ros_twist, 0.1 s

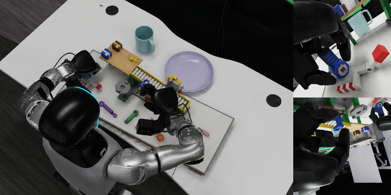R 293 -1 181, 4 73 -69, 35 63 69, 25, tips -9 68 131, -8 104 129, -48 45 62. L 322 286 61, 22 31 -92, -82 58 0, 39, tips 4 -64 132, 5 -108 131, -40 -46 63. Camera -286 -384 1383, 42 27 -86, 55 -84 0

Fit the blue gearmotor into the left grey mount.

right_twist: {linear: {x: 0.000, y: 0.000, z: 0.000}, angular: {x: 0.00, y: 0.00, z: 0.00}}
right_gripper: {position: 0.022}
right_thumb: {thumb_x: 0.000, thumb_y: 0.000, thumb_z: 0.000}
right_index: {index_x: 0.000, index_y: 0.000, index_z: 0.000}
right_middle: {middle_x: 0.000, middle_y: 0.000, middle_z: 0.000}
left_twist: {linear: {x: -0.010, y: 0.003, z: 0.005}, angular: {x: 0.06, y: 0.01, z: -0.52}}
left_gripper: {position: 0.046}
left_thumb: {thumb_x: 0.000, thumb_y: 0.000, thumb_z: 0.000}
left_index: {index_x: 0.000, index_y: 0.000, index_z: 0.000}
left_middle: {middle_x: 0.000, middle_y: 0.000, middle_z: 0.000}
